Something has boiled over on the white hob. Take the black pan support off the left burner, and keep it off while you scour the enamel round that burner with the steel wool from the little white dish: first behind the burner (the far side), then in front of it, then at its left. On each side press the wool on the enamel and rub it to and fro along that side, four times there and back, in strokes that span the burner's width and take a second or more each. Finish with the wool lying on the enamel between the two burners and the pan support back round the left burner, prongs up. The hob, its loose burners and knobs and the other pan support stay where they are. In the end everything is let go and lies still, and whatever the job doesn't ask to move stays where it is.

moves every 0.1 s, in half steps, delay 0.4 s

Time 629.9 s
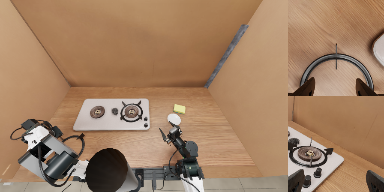C550 R532657326449499586583472549072 L359681318470592527567500574050

L509584504492498491492
L514570501493498492495
L520546498494498494491
L525532495494498494493
L526524492494498494500
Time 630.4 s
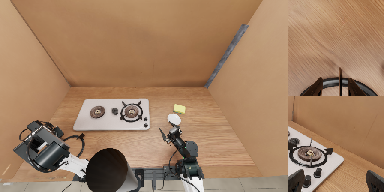C550 R532657326449499586583472549072 L350696324468590528566500575030

L526524492494500494500
L526524492494500494500
L527524494494500494500
L520518495495500496479
L512510497496500498479
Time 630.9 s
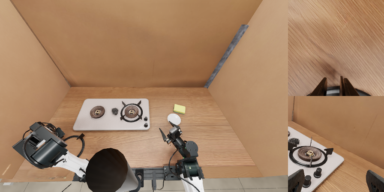C550 R532657326449499586583472549072 L349700324468591528566500575021

L503504498497498499495
L502504496
L502504496
L503504498
L500486500
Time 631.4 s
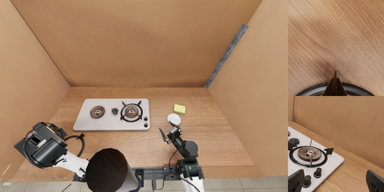C550 R532657326449499586583472549072 L352702324470592526566500575003

L495468503
L490442506
L483416510
L473400518506500510498
L463384524510502517498
L463396524512502521498
L468412521512502521498
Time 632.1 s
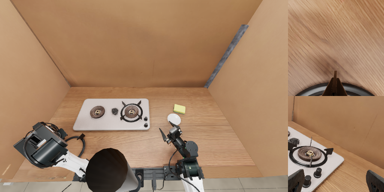C550 R532657326449499586583472549072 L354703322475594523565499576003

L473430518510502517498
L477436516509502516498
L477436516509502516498
L475436517509502516498
L477442516509502516498
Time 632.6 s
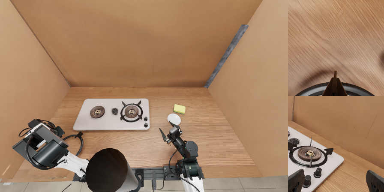C550 R532657326449499586583472549072 L354696323477595521565499576003

L484462509506502510498
L495488503
hold
hold
hold
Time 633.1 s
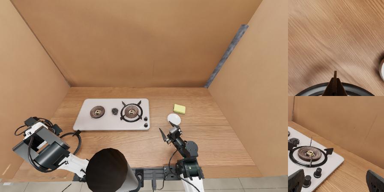C550 R532657326449499586583472549072 L351688324472593525565500576003

hold
hold
hold
hold
hold
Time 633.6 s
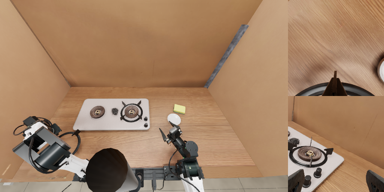C550 R532657326449499586583472549072 L351687325471592526566500575003

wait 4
L504480507
L508458514
L526460561
L541470603505498504498
L560486632505496501498
L566504635502490496498
L563512630498486497498
L560510629499484498498
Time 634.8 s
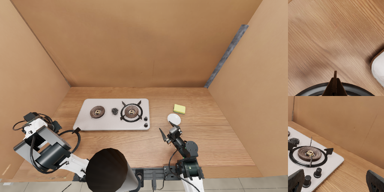C550 R532657326449499586583472549072 L352683327472593524567501574003

L557504631500484500498
L555502632503484501498
L555504632503484501498
L555504632503486501498
L548514615503486501498
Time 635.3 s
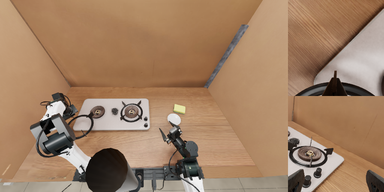C550 R532657326449499586583472549072 L369682361473593526571501570003

L540524602503488501498
L522548559501488502498
L506568527501488502498
L496568505500490500498
L494568490497492499498
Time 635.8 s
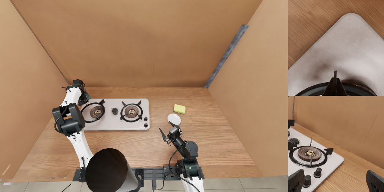C550 R532657326449499586583472549072 L382682390472592526570501571003

L499570482492494498498
L500568479492494498498
L501552481492496498498
L499538482494496497498
L500530484495496499498
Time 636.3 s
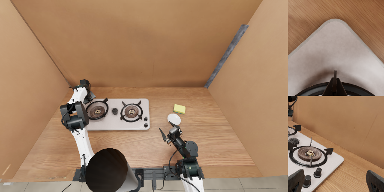C550 R532657326449499586583472549072 L384690398470591528568500573003

L500528484495496499498
L500528484495496499498
L500526484495496499498
L499522487496496498498
L499512494
L498506497
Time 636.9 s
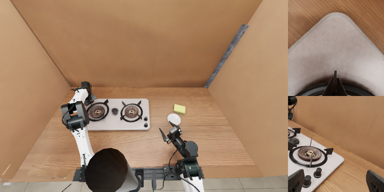C550 R532657326449499586583472549072 L384694397470591527568501574003

L497504499
L497504499
L497504499
L497504499
hold
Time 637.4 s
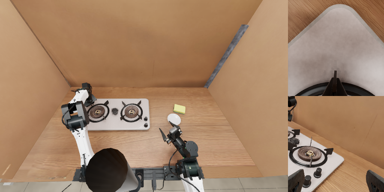C550 R532657326449499586583472549072 L384697395470592525567501574003

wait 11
L502502499500500500538
L502502499500500500538
L501504495497502499523
L503504494
L503504494
L503504494
L509480488496502500505
L516456484497502499505
L526408473501502502513
L539360471508502502511
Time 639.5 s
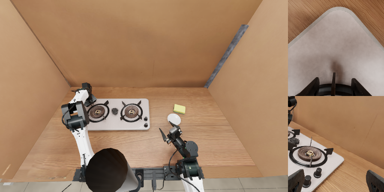C550 R532657326449499586583472549072 L384697396470592526566500575040

L550326462515502505524
L556316461520500507519
L547354461517500506517
L534394467512498505508
L518438478507498505500
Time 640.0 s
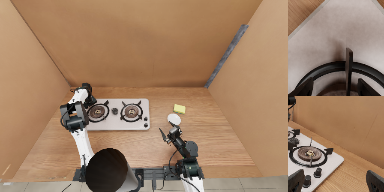C550 R532657326449499586583472549072 L388692388473595517566506575059

L510460490506498506500
L507466496506498506500
L505462497507498505500
L503462498507498505500
L504462500507500505500
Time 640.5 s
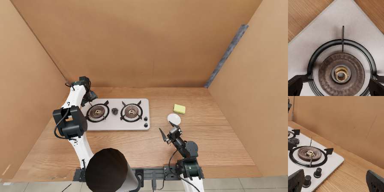C550 R532657326449499586583472549072 L395672382473594522567502574079

L503464501507500505500
L501470502507500505500
L498482501
L498494501
hold
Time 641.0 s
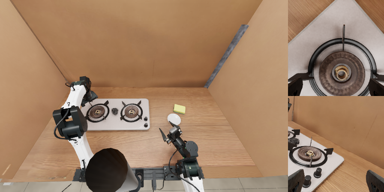C550 R532657326449499586583472549072 L395672381472593522566502575079

hold
hold
hold
hold
hold
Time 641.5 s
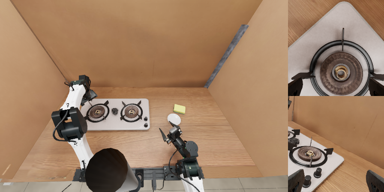C550 R532657326449499586583472549072 L396667381470592525566502575079

hold
hold
hold
hold
hold
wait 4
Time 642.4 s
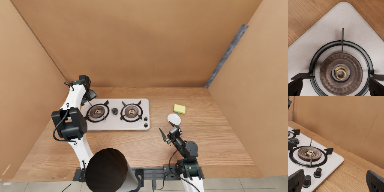C550 R532657326449499586583472549072 L396668381470592525566502575079

hold
hold
hold
hold
hold
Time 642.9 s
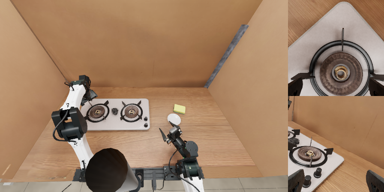C550 R532657326449499586583472549072 L396668381470592525566502575079

hold
hold
hold
hold
hold
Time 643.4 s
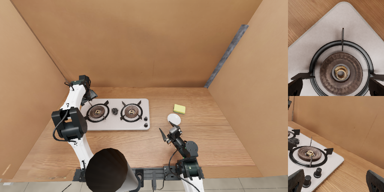C550 R532657326449499586583472549072 L396668381470592525566502575079

done
